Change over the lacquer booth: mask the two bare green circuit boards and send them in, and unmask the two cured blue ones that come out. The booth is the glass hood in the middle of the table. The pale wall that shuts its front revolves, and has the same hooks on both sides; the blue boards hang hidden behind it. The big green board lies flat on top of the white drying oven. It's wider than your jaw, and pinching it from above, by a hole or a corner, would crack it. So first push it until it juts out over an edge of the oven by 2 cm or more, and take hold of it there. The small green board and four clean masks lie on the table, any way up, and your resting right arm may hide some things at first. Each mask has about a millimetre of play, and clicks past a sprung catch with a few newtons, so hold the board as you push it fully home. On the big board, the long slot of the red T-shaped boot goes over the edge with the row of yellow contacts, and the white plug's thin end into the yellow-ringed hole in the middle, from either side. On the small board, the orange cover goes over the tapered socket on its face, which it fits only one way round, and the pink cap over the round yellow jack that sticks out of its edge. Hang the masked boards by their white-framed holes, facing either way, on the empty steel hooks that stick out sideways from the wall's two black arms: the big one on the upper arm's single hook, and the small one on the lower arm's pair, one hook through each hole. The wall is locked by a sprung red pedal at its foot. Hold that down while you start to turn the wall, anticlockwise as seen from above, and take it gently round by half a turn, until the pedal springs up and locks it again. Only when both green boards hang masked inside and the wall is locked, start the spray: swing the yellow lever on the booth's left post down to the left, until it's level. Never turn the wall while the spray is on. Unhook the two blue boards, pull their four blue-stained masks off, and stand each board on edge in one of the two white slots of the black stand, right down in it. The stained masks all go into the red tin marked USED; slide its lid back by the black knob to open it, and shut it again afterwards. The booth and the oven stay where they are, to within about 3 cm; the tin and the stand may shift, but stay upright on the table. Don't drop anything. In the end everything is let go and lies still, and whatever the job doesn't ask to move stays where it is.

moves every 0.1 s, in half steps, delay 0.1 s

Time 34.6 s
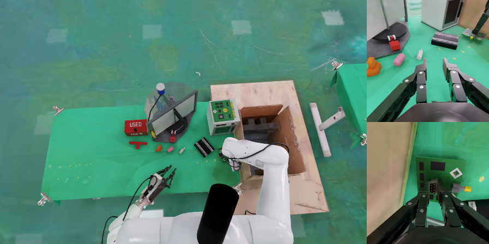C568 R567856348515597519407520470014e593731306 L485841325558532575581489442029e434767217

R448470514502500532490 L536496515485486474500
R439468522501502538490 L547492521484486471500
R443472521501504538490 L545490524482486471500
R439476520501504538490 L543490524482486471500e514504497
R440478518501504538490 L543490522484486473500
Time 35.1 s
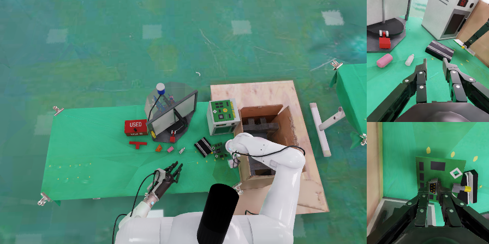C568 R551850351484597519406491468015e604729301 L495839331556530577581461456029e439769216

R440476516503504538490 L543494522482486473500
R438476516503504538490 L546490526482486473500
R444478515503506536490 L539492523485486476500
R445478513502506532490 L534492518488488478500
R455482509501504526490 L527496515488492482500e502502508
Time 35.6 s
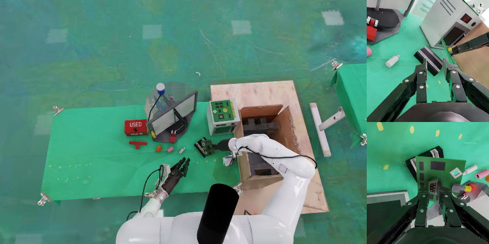C568 R535844354455586522413462468014e612733293 L505838336553529580574438474029e444770216

R459482510501506524490 L523496516491494485500e494502509
R467484509502506518490 L515496513492494489500
R473488505501504514490 L514498509494494491500
R478488504500502512490 L514498507494494491500
R480490504500502512490 L513502506494496491500
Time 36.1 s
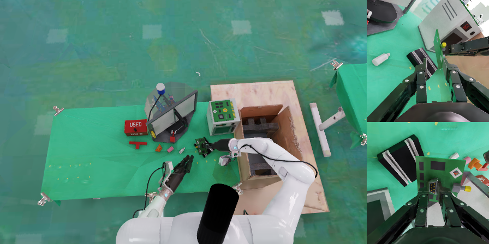C568 R527841356442578524419449470015e612738289 L509837339552529581568429482029e445771217

R480490502500500510490 L512498508495496493500e496502509
R482492502500502508490 L512500508495496493500
R482490503502502508490 L510500508496496493500
R484492503502500508490 L510502508496496493500
R486492503501502506490 L507500505497498495500
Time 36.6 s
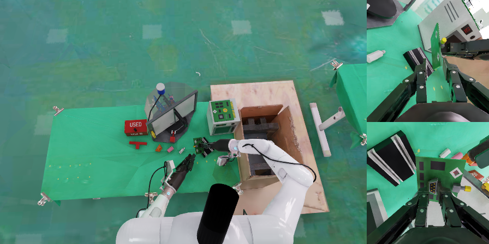C568 R523839356437573525423444470015e612741288 L512837341551529581564425486029e445772218

R484490501499502506490 L503500504
R490492502
R497496505
R496498501
R496498501
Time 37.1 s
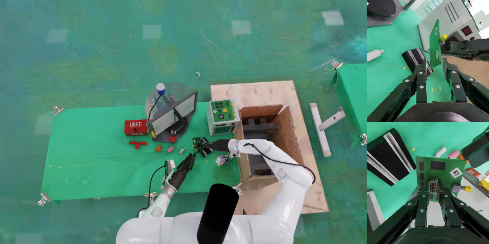C568 R522839356435572525424442471015e612742287 L513837342551529581564424487029e446772219

R496498503
R496496503
hold
hold
hold
hold
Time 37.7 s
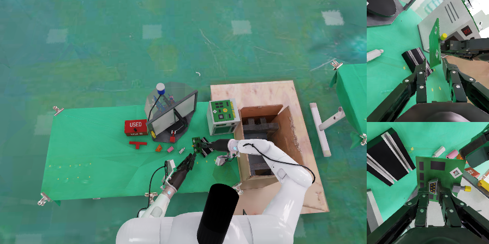C568 R521838356435572525424442471015e612741288 L513837342551529581564424487029e447772218

R502500502502504489490 L508500509498498511500
R502500502504506481490 L515502515496494521500
R503496504507500484490 L519500515497494515500
R507498505505498493490 L514506511498496509500
R506502501 L509508513
R502504498 L509502515
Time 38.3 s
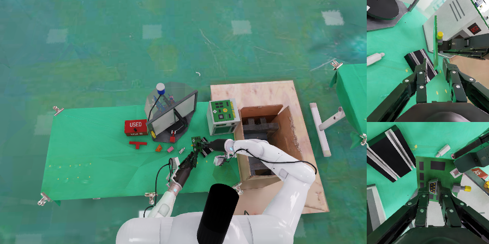C568 R521838357442577528419449472015e613737290 L516837346544536582572431491029e451773217

R502502498 L506504511
R502502498 L508506509
L508506511
L508504511e497504517
L505502507500502500471e492502512
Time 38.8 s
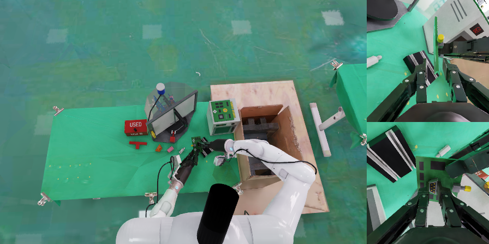C568 R521838357442577528419449472015e613737290 L517839348544536582573432490029e453774220

L500502502498500498471
L496502501501500504483
hold
hold
hold
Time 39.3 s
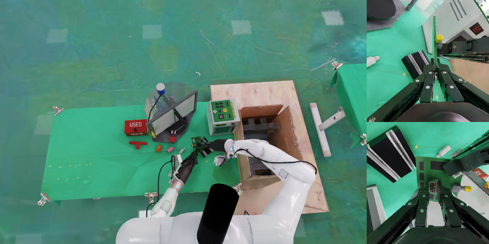C568 R521838357442577528419449472015e613737290 L518839349544536582572432491004e453774221

hold
R500502500500500500516
R500502500500500500516
R502502500500500500514
R500500498500500500505 L504500499
L504500499
L504500499
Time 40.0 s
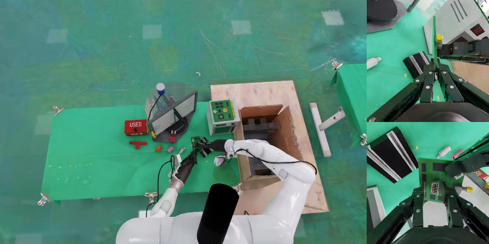C568 R522838356443577528418449472029e614736289 L517839349544536582573432491004e453774221

L504500499
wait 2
R511484494
R524468489
R535460489
R537460489
R525472505488510502500 L492496491508508509497
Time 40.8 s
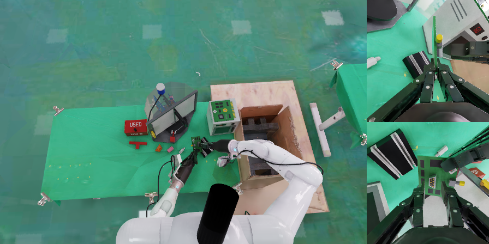C568 R526831353442577528419449472029e617732288 L517839349544536582573432491004e452774220

R517482523476522505500 L487492484518516519497
R504480522473524505500 L480496480521518524497
R498478511473522505500 L479498478519516525497
R498478500472520503500 L479496478519516525497
R499478494470520504500 L481496477519516525497e469492496
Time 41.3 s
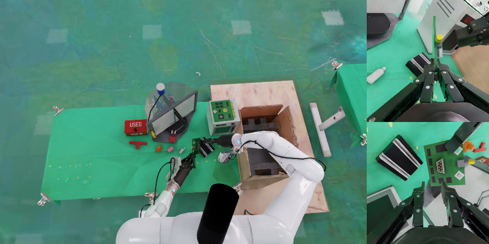C568 R530827356445581521418443503029e616727293 L515836344550531581581451469004e447773220

R500478488470520504500 L479496478519514525497e471492498
R499480486470522504500 L482496479519514523497
R497480484470522502500 L483496477521514522497
R497480482470520502500 L482496479521514524497
R492482481470520504500 L483496477519514525497
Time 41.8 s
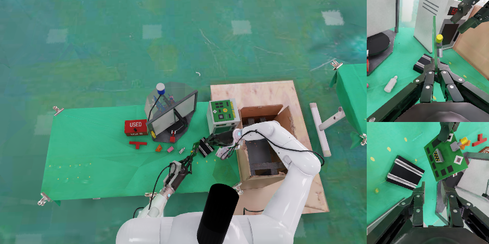C568 R531822353446583510423446532029e612722298 L511835340554527580584475452004e443771219

R491486477470520504500 L484494479521514524497
R488490478474518503500 L484496479521516524497
R484492481478516502500 L486494478521516524497e474492505
R486496482482510502500 L487490484523514524497
R487496486486508501500 L491488485522514520497
